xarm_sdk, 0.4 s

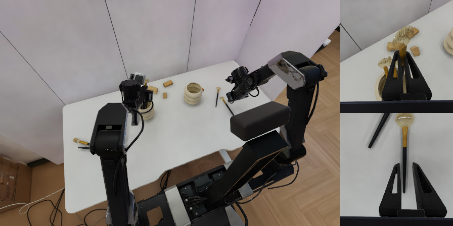R 364 -339 67, 31 -2 -95, -5 -100 0, 20. L 499 100 212, 78 -50 -37, -56 -83 -7, 8. Camera -44 193 802, 51 -21 -83, -37 -93 0
right.set_servo_cartesian([363.7, -338.9, 67.0, 179.9, -18.3, -3.0])
right.set_gripper_position(171)
left.set_servo_cartesian([499.3, 100.3, 211.9, -169.9, -68.1, -43.6])
left.set_gripper_position(66)

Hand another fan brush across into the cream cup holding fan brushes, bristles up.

right.set_servo_cartesian([364.7, -339.8, 23.1, 180.0, -8.5, -3.0])
right.set_gripper_position(174)
left.set_servo_cartesian([495.6, 97.3, 149.7, -169.0, -63.9, -44.2])
left.set_gripper_position(0)
